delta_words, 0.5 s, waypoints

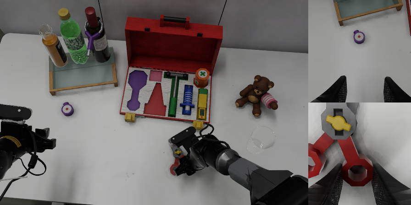R 116 934 232, -7 99 10, 85 0 53, 32. L -292 728 262, 8 81 58, 99 0 -14, 40. Camera 954, 0 91 42, 100 0 0

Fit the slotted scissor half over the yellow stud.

R left 3 up 1 near 7 cw 8 close 32 L right 0 tipaway 0 open 1
